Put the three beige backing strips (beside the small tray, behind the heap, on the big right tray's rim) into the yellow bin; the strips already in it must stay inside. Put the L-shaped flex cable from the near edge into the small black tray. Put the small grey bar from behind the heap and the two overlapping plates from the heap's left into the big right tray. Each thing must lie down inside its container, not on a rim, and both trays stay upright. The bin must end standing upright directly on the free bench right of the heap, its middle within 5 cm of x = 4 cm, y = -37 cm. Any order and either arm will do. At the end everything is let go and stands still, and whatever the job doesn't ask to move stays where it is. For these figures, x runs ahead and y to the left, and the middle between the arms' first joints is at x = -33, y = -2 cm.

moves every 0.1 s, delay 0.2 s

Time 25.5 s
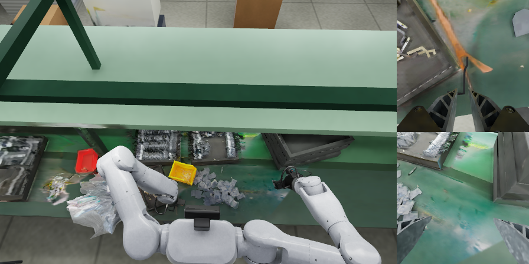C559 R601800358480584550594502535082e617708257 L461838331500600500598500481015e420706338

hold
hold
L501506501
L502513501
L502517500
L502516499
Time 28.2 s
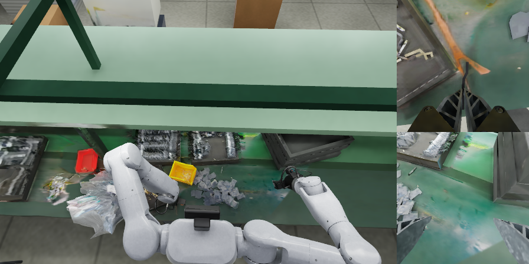C559 R601800358480584550594502535082e617708257 L462837332500600500598500481002e427702340

L492495501500504501499
L486489503500508501499
L477487508500513500499
L470487510500516500499
L468495511501516500499
L470502511501517500499
L470513509500517501499
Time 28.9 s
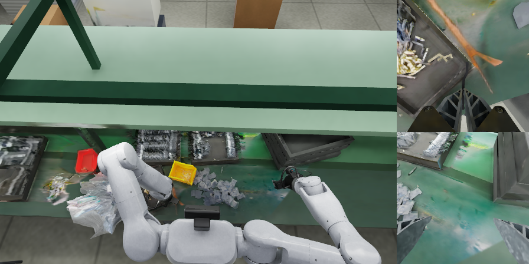C559 R601800358480584550594502535082e617708257 L452833335500600500592500460002e425695337

L472520509500516501499
L478523504499513501499e496519506
L484521502500510501499e496519505
L493512500500504500515
L498505498499501500515
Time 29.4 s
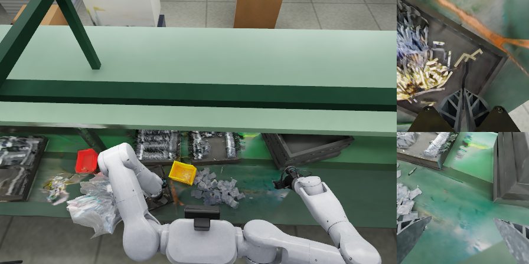C559 R601800358480584550594502535082e617708257 L439840340500600501576501435002e424698338

L501501499499500500510
hold
hold
hold
hold
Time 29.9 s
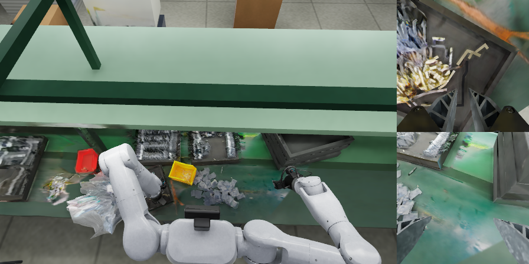C559 R601800358480584550594502535082e617708257 L438842339500600500575500434015e423699338

L500491500
L499482500
L488472500
L478466499
L470467500
L467471500e483472471
L472478499e485480476
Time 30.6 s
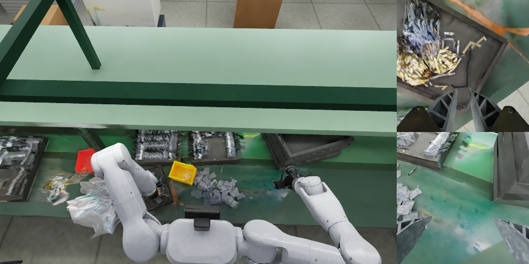C559 R601800358480584550594502535082e617708257 L433831339500600499574499433015e421690333

L480483500
L490491500
L496497500
hold
hold
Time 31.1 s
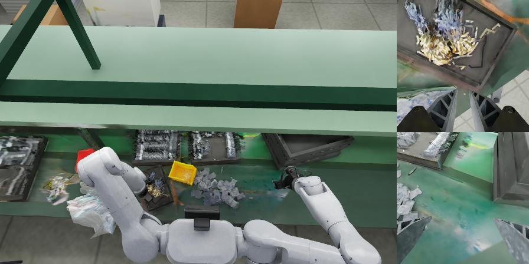C559 R601800358480584550594502535082e617708257 L423822339500600500575500434015e417681324

R498503501e501502502
R490510502498499503500e503509507
R478520504496498505500e505519515
R467529508495497507500e506527523
R454535511493494508500e505532533
R444539511491491508500e502535542
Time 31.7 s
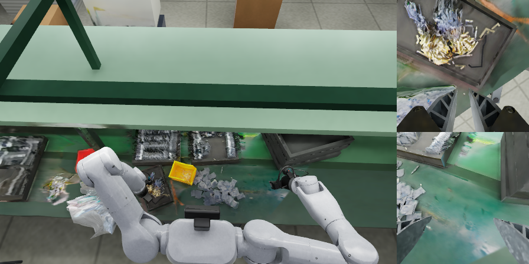C559 R596806359476585547593507536082e618713262 L423822339500600500575500434015e416681324

R435539511491489506500e497535550
R430539509490486504500e491532558
R428535508489483501500e484527565
R433529509491481496500e477519568
R440523509493479493500e470510568
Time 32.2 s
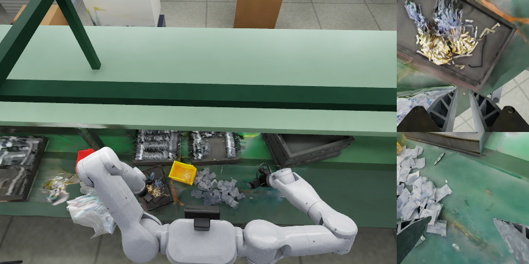C559 R569826362461589525584523548082e617728284 L423822339500600500575500434015e416681324

R451520508494479489500e465502566
R464514512496480485500e460494561
R476508515498481483500e458488554
R487502519501483483500e459483545
R494498521502485483500e462482536
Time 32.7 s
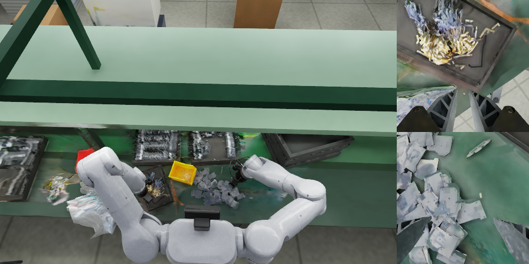C559 R546838366474597501568518571082e604731315 L423822339500600500575500434015e416681324

R499495520503488485500e467483527
R500495517503491489500e475486519
R502496511502495493500e484491511
R500497506501498497500e493496504
R500499502
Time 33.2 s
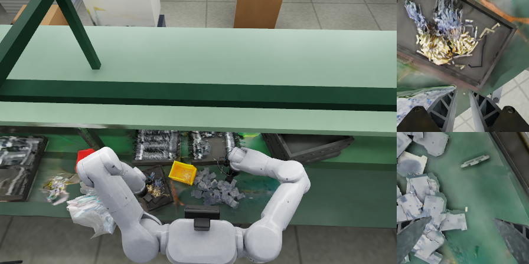C559 R545838374498600500555501584082e589724330 L423822339500600500575500434015e416681324

hold
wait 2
R500501501500502500492
R500502501500505500492
R499505500500508500479
R500506500500510500483e494498503
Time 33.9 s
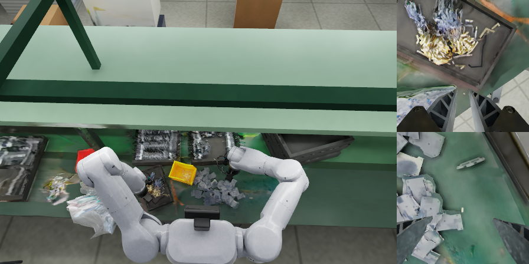C559 R545837375500600500555500583077e587724331 L423822339500600500575500434015e416681324

R501507499500511500474e493496505
R502506502500509499482
R500506502500509500474
R500507500500510500482
R500504499500506500490e493496504
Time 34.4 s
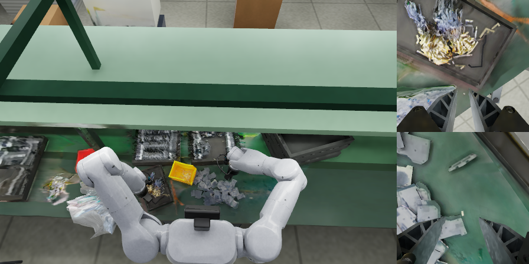C559 R545840376500600500569500572039e586724332 L423822339500600500575500434015e416681324

R502504499500503500492e490491506
R502503502500501499494
R500503501
R500504500500502500500
R500506499
